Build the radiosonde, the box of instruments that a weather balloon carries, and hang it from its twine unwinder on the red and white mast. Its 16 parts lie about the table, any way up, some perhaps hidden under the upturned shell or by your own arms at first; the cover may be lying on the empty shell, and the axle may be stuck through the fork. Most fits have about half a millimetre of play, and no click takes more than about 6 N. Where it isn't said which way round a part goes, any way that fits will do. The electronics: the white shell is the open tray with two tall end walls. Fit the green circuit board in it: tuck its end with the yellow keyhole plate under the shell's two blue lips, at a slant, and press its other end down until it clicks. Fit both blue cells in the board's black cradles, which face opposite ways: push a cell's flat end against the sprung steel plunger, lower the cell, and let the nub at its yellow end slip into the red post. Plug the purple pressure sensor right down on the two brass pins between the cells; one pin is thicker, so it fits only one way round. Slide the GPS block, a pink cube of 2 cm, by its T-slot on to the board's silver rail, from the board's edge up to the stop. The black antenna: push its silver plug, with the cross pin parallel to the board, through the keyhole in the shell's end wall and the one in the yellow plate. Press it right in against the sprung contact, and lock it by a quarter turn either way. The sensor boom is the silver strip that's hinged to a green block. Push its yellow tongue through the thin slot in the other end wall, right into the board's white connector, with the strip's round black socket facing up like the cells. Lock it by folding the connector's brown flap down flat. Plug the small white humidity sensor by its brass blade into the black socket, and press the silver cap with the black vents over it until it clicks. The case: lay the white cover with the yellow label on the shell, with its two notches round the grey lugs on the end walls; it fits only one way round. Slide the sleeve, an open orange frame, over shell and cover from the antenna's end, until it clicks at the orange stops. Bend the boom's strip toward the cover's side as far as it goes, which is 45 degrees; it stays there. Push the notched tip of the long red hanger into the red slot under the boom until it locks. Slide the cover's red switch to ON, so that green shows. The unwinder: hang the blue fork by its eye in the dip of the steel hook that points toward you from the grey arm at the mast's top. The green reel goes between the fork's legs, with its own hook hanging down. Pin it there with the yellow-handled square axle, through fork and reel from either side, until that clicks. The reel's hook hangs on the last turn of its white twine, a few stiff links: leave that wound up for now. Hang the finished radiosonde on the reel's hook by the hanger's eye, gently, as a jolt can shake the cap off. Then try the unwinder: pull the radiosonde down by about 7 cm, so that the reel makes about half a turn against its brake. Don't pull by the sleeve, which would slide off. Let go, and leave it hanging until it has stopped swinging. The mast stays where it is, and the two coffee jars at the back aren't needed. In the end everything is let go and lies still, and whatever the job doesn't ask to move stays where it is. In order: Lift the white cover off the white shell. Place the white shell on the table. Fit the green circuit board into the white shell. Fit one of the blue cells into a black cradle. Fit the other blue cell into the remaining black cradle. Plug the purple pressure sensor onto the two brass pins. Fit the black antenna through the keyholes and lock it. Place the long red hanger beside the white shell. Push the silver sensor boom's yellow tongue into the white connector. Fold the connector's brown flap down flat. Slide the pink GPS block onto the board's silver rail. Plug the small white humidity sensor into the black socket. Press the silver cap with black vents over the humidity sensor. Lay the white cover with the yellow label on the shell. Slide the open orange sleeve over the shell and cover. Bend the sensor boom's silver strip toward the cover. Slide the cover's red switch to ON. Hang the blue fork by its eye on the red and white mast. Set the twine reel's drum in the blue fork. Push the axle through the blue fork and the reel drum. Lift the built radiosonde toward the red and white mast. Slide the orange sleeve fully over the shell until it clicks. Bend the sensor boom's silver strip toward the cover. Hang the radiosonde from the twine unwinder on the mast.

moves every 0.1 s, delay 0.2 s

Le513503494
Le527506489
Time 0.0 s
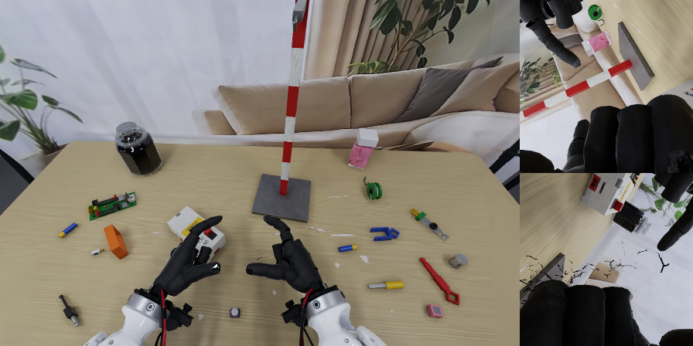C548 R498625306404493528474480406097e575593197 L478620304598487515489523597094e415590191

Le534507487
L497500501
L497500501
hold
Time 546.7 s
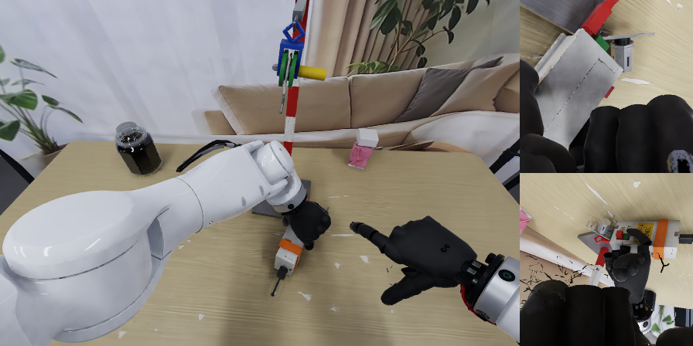C548 R556606295460591510524521405091e595574178 L526639331484590541583535456052e458555274

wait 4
L500496498
L499492497500499499490
L494489498499495493490
L490489500499491489490
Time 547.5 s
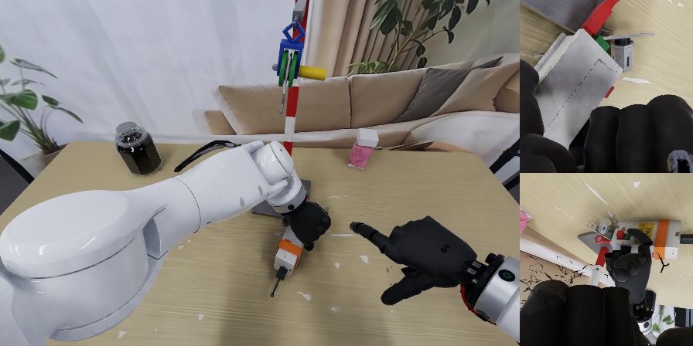C548 R556606295460591510524521405091e595574178 L525638330484590541583535457052e455556274

L486491498499488488460
L488491494498487488460
L487492493497487489460
L485493493497486490490
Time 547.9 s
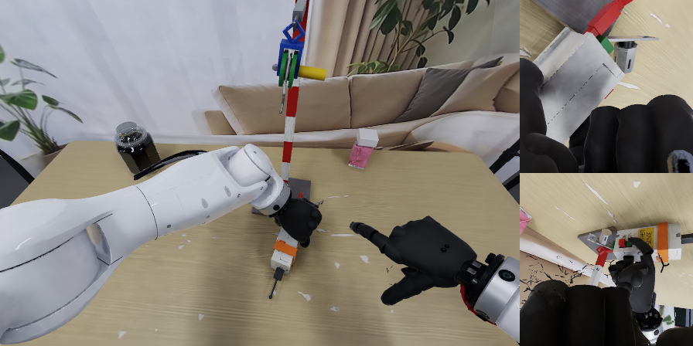C548 R556606295460591510524521405091e595574178 L520635330490592538592523469049e439560274

L485495493498485490490
L486496492499485491490
L486497492499486491490
L487496492499486491490
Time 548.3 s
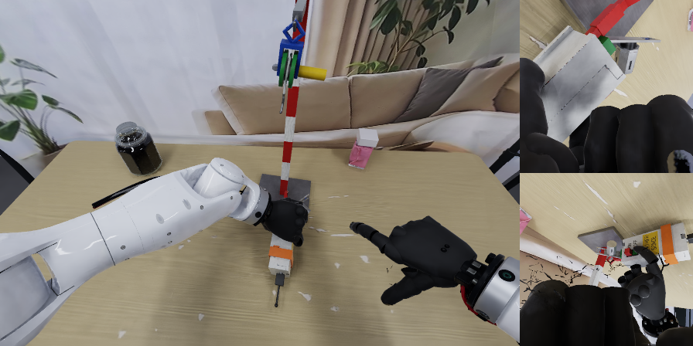C548 R556606295460591510524521405091e595574178 L514634328494594534598511487049e425566268

R502506504496502501500 L486497493500485491490
R505511507492505501500 L487497492501484491490
R504512510491506500500 L487497492501484492490
R501512510491506500500 L487497492501485493490
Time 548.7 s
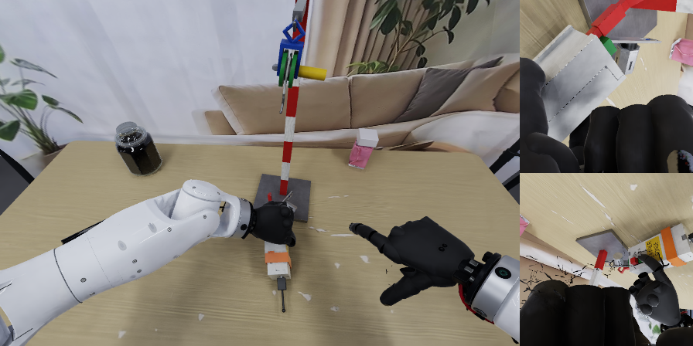C548 R556607296459591506521516404091e595575180 L507633326497594533599499511048e414574257

R497512510491506501500 L488498492501485493490
R495512510491507501500 L489498492502485493490
R493511510491506500500 L489498492502484493490
R491511511491506501500 L490498491502484493490
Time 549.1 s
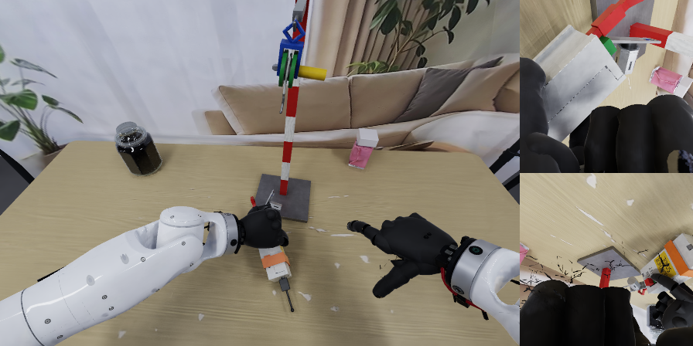C548 R556613299459591497512503401091e596578188 L501633324498594534594490533048e407579246

R488511511491506501500 L491499491503485493490
R486512510491506501500 L491499491503485494490
R483512510491506501500 L491499492503484495490
R482512511491506501500 L492499492503484495490
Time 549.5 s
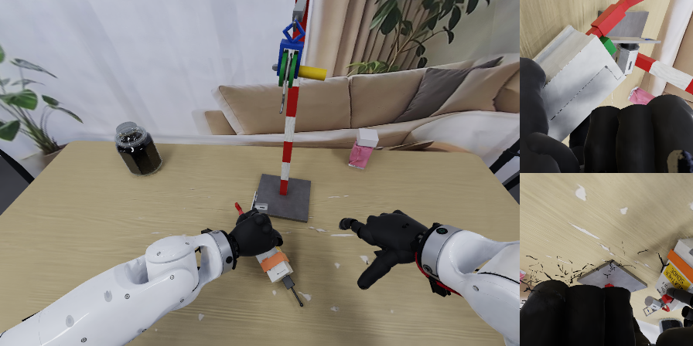C548 R553618302458590488503489401091e594583197 L496633321498593538582480553048e404582236

R480511511491506501500 L493499492504484495490
R479511511491506501500 L495499492504485495490
R475512511491506501500 L496499492504485495490
R473512510491506501500 L496498492505484495490
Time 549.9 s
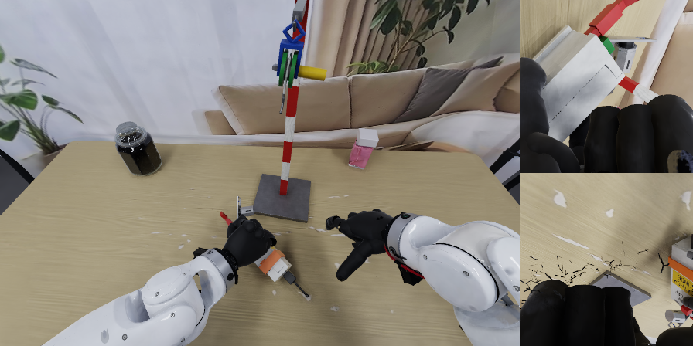C548 R547623305456588481495477403091e589587206 L492634319494591541568474568048e404585229

R471512510491506501500 L496499491505484496490
R470512510491506501500 L497500491504484496490
R471511510491506501500 L498503491504486496490
R475508508493504501500 L499506492504489497490
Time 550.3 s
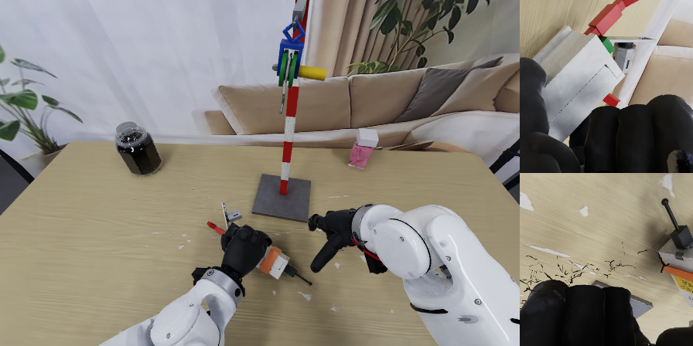C548 R535629309452584473486462409091e580592218 L488634315488588545546465581048e409590221

R480506507495503500500 L499507494503491498490
R489504504497502500500 L501504496501495499490
R491503504498502500500 L502503496501496499490
R491503504498502500500 L501502497501496499490
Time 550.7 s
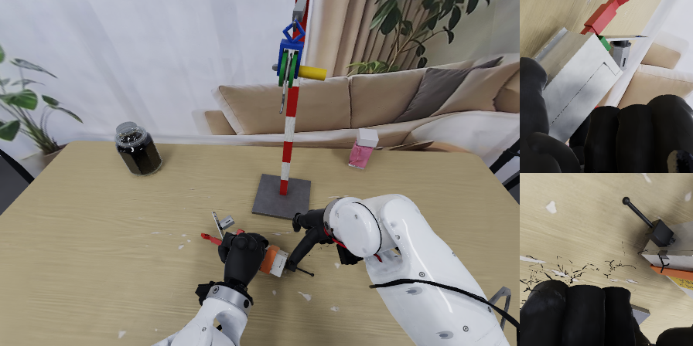C548 R526632311450580468481454413091e573593225 L487636313484586547532459585047e415593217

R489502503498501501500 L501502497501496499490
R492502503498501500500 L501501498501497500490
R493502503498502500500 L501501498501497500490
R493501503 L501501497501497499490
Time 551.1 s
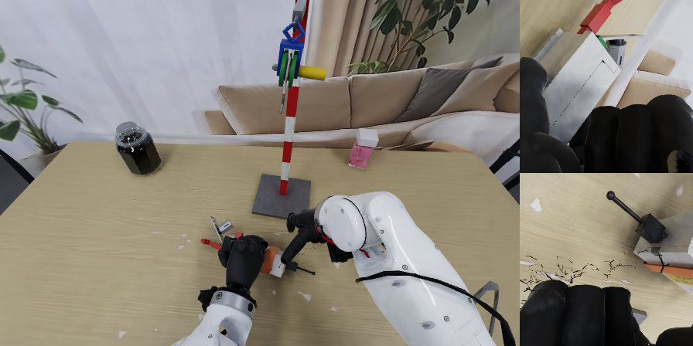C548 R523633312449579466480451415091e570593228 L486637312481586548527458587047e417594215

R493501503499501500500 L501502497501497499490
R494501503498501500500 L501502498
R496501502 L501502499
R499500502 L501501499
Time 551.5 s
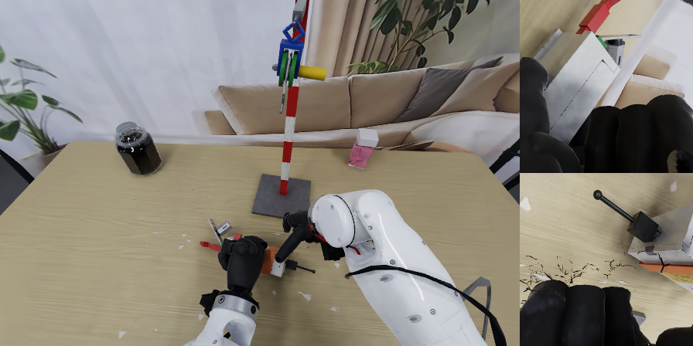C548 R520634313449578465478449417091e568593230 L486637312480585548523456587047e419595215

L501501499
L501501499
L501501499
L501501499
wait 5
R498502496501502500500 L500502497504499499490
R495505492501503499500 L499502494508499497490
R493507488500503499500 L498503494509500497490
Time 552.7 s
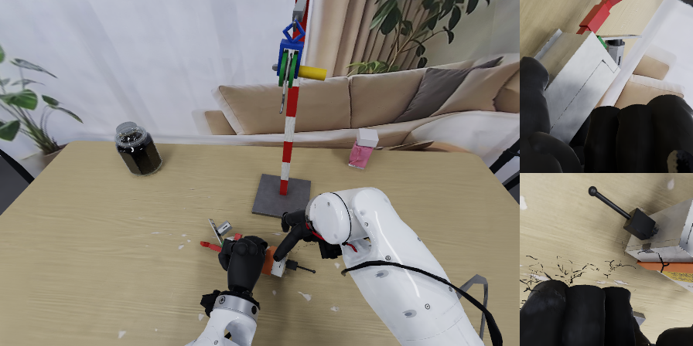C548 R520634313448578465477448417092e567593230 L486637311480585549522455587047e420595214

R493506489 L498503495508500498490
R495504492501501500500 L498502496506500498490
R497502495 L498502498
R497503495500501500500 L498502498503500499490
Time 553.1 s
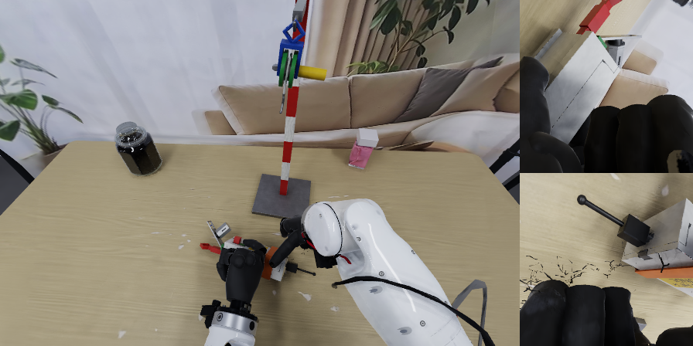C548 R518636310448579468473449418092e567594227 L486638309483579559520444581046e420595212

R497503494500502500500 L498502497504500499490e506502490
R495504493 L498502497505500499490e508502487
R496503494501501500500 L497502497504499498490
R498502496 L497501499
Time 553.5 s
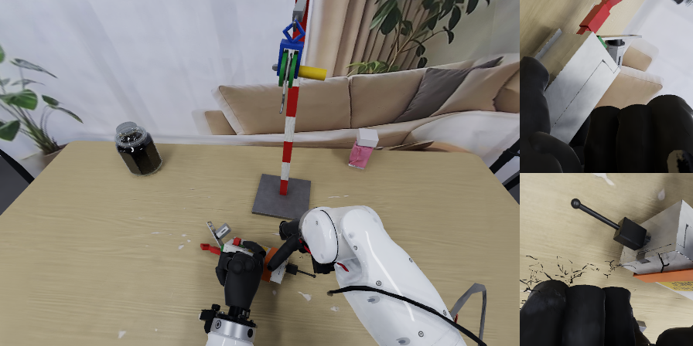C548 R517637308447579470471450418092e566595225 L486638308485576563519440577046e421596210

R499501497 L497501501
L497500501
L497500501
L498500501
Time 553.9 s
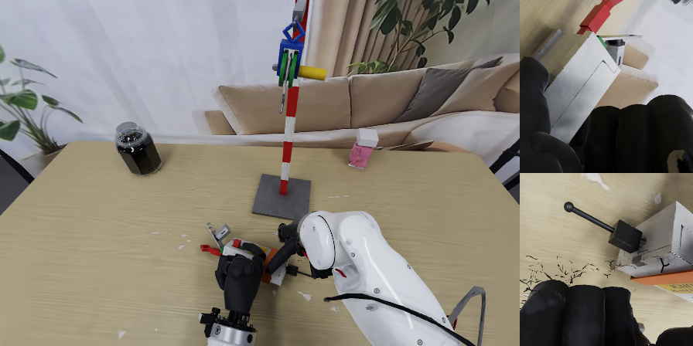C548 R516638307447580471471450418092e566595224 L486639308486575565518437576046e423596208

L498500501
L498500501
L498500501
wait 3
R498506497499501500500
R496510495
R495511493
R497508495
R497507497499500499493
R496506497499500499493
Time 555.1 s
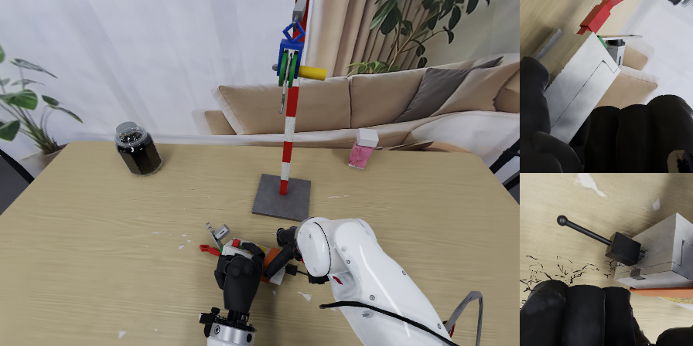C548 R515641305447580471470450419092e566596222 L485639308486575565518437576046e423596208

R495506497
R497503499
R497501500
R495499502
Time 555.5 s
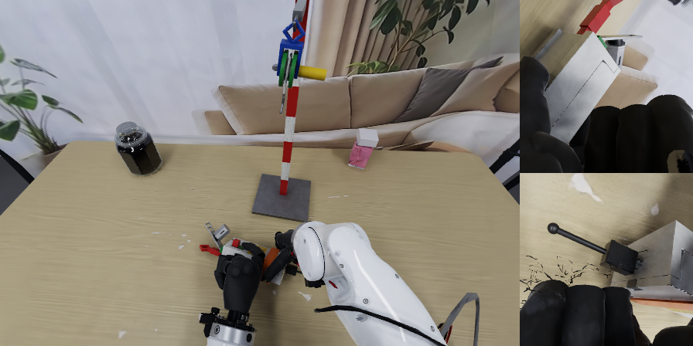C548 R514643304448580470470450419087e565596222 L485639308486575565518437576046e423596208

R495499502
R498499502500500500460
R500500501500500500460
R500500500500500500460
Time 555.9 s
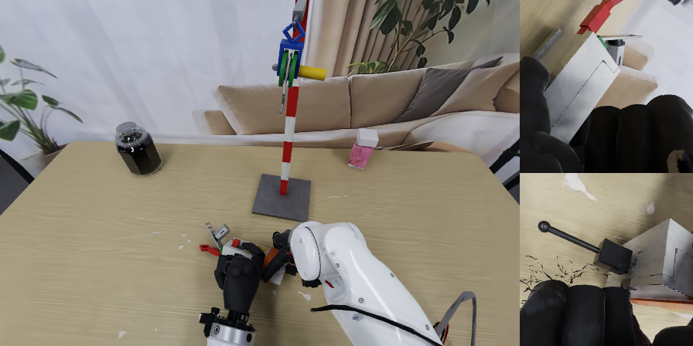C548 R512643305448580470470450419084e564596222 L485639308486575565518437576046e423596208

R499500500500500500460
R499500500500500500460
hold
hold
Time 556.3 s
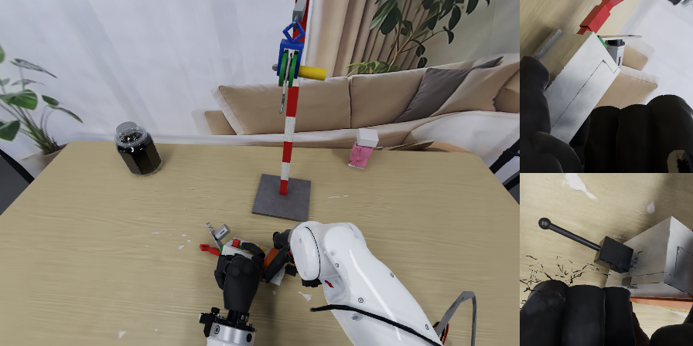C548 R512643305448580470469450419081e564596223 L485639308486575565518437576046e423596208

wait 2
L498500500500500500527
L497499500500500500527
L494497499500500500520
L495494498e499499488
L495486491e497498479
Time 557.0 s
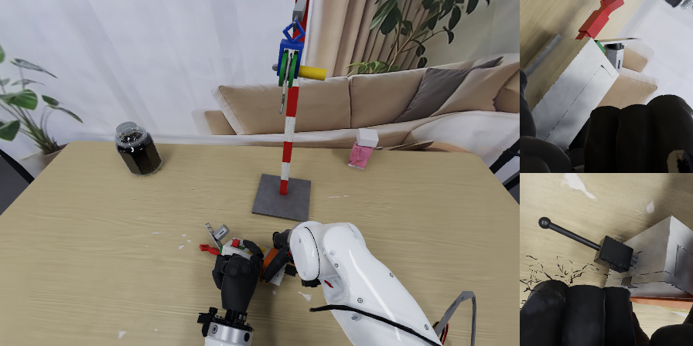C548 R512643305448580470469450419081e564596223 L484639308485575565518438576063e422596208

L495480483
L495476479
L495476479
L499484488
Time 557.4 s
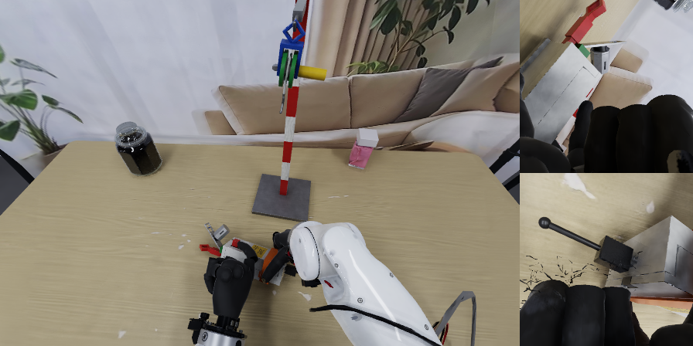C548 R512643305448580470469450419081e564596223 L480634304485575564518438577065e419594202

L502493496
L502496500
L502496500
L503496500e503500496
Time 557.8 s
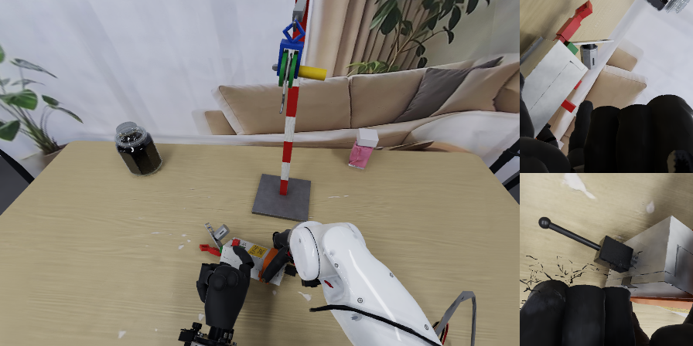C548 R512643305448580470469450419081e564596223 L479630300485575564518438577065e416592198

L502497499e504500496
L501499499
hold
hold
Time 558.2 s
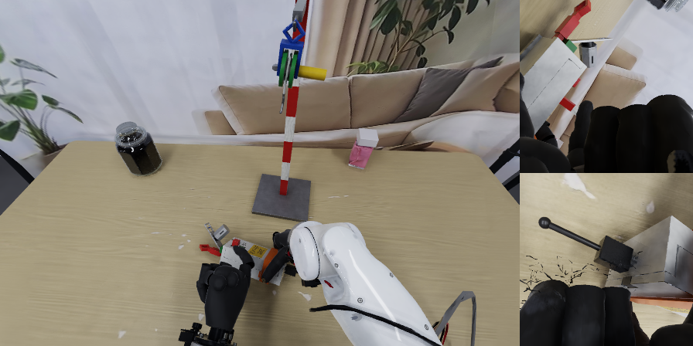C548 R512643305448580470469450419081e564596223 L479630299485575565518438576065e416592197

R500500498504500499490 L499496503497501500467
R499500497509500497490 L496493506493502500467
R498500494512500496490 L493491508491502501487
R498500494512500496490 L493490508491502501500
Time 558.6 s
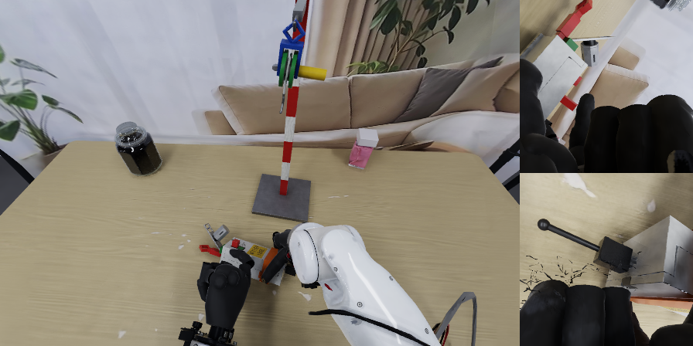C548 R512643305449582474469454417081e564596221 L479629300486577562519441578041e415592197

R498500494511499496490 L493489508491502500500
R498500494511499496490 L493489508491503500500
R498501494512499496490 L493489508492503500500
R498501494512500496490 L493489508492502500500
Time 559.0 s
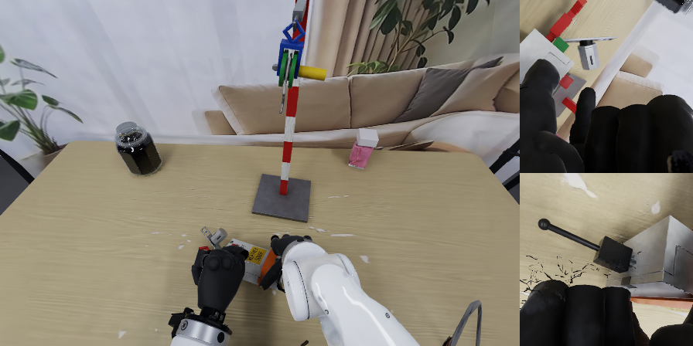C548 R512644303454588488466470411081e566596214 L477626302487585551522453585033e410590199

R497501493511500496490 L493489508491502501500
R497501494511499496490 L493489509491502501500
R498501494511499496490 L493489510492502500500
R498502494511499496490 L493489509492502500500
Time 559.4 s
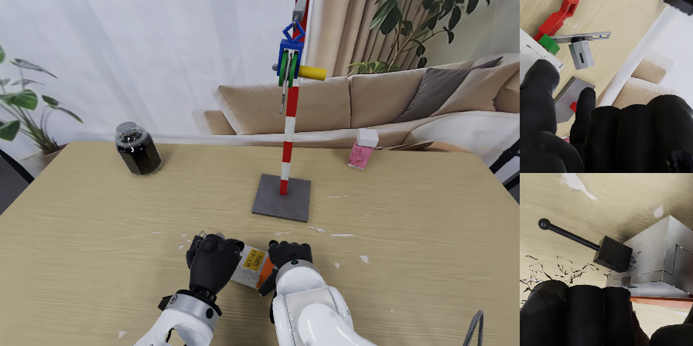C548 R511644301460592503465488407081e568596207 L475623305488592538526465590033e406589203

R498503494511500496490 L493489509492502501500
R498503494511500496490 L493489509492502501500
R499503495510499497490 L493489509492502500500
R499503496508499497490 L492489509491503500500
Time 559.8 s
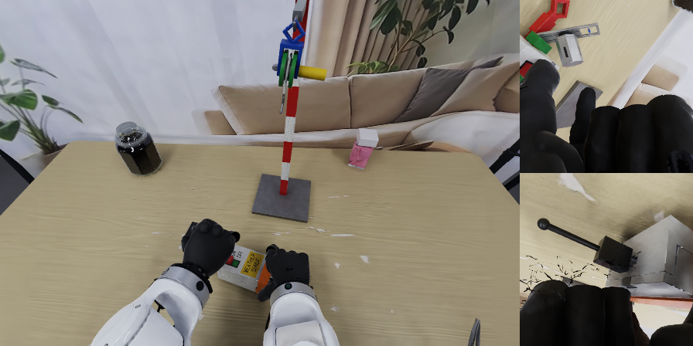C548 R510645300466592518465506406081e568596202 L472620307489596526529478593033e404588207

R500502497504500498490e493500488 L495492507495502500500
R500502498503500499490e492500488 L495492507497501501500
R501501499504501500490 L496495505495501501500
R501501499504500500490 L495492507495501500500
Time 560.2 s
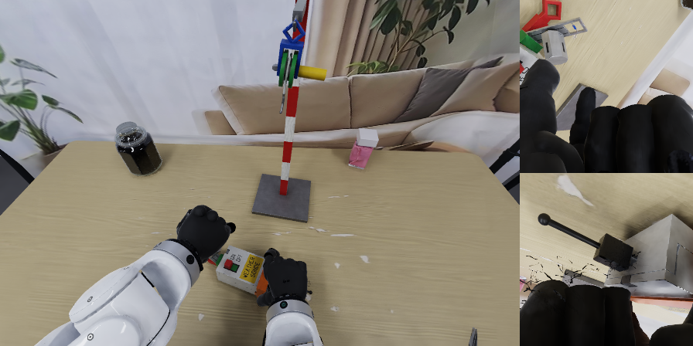C548 R510646298469591527467516407080e567595199 L470618310489598516532488594033e404588212

R501500499504500500490 L496493506495501500500
R501500499504500499490 L496493506495501500500
R500501499504500499490e493499490 L496493506494501500500
R500501499503500500490e491499490 L497495505496501500500
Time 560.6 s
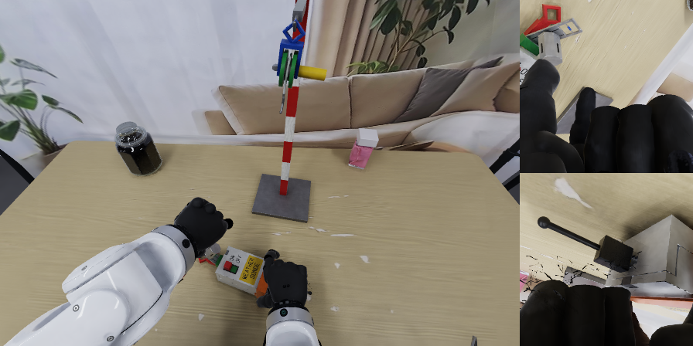C548 R510646298469590531467521408080e566595196 L469616311489599508534496594033e404588216

L498497504
hold
R501499501
R501499501
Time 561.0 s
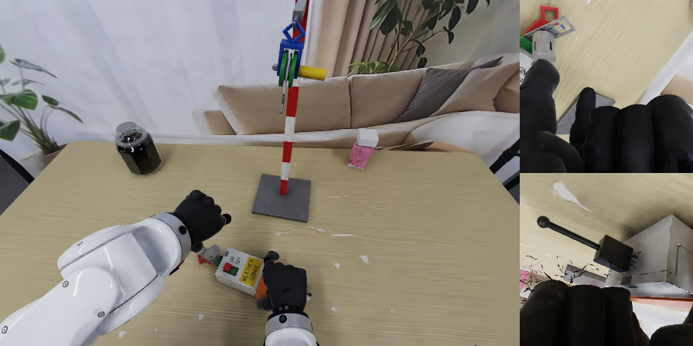C548 R510647297469589534467524409080e564595193 L468614313489599504535500594033e404588219

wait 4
L495511501
L490523503
L484531502
L484530502
L490518501
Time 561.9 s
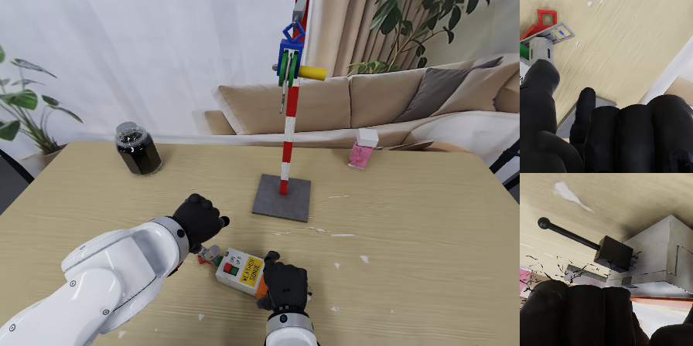C548 R510647298469589534467524409080e564595193 L466619314490599504535500594033e403587217

L491516501
L492516502
L490519500
L494512500
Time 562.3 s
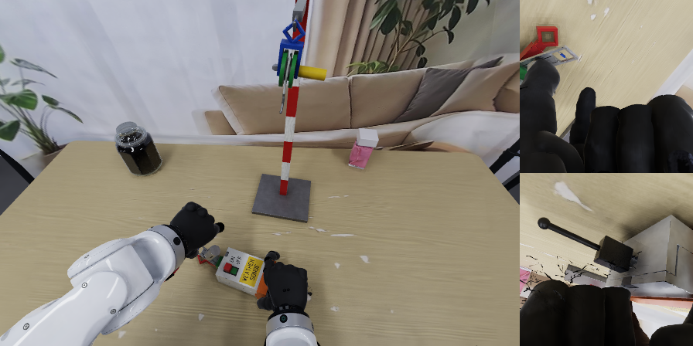C548 R510647298469589534467524409080e564595193 L462627315489599504535500594033e401586216

L495510500
L497509500
L497510499499499501500
L497509499
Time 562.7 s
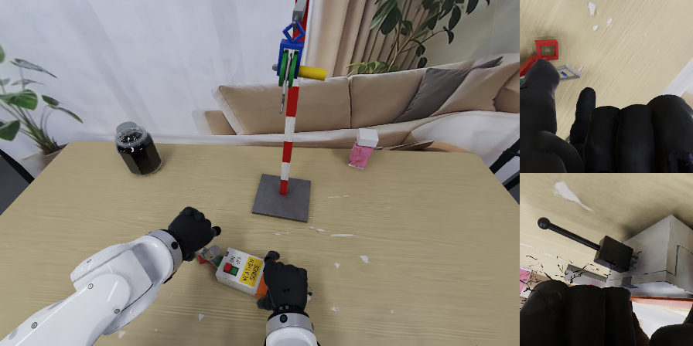C548 R510647298469589534467524409080e564595193 L460632315489599504535500594033e401586215

L499507500
L501506499500500500489
L504507498500500500489
L504506498500500500495
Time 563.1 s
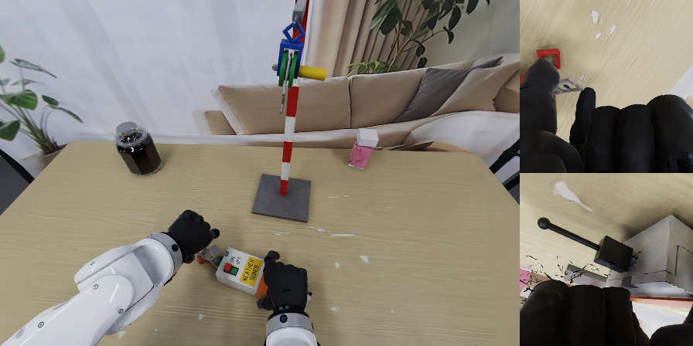C548 R510647298469589534467524409080e564595193 L459635315488599503534501594031e401586215

L503504498500500500478
L501502499500500500478
L500501499500500500486
L500501499500500500486
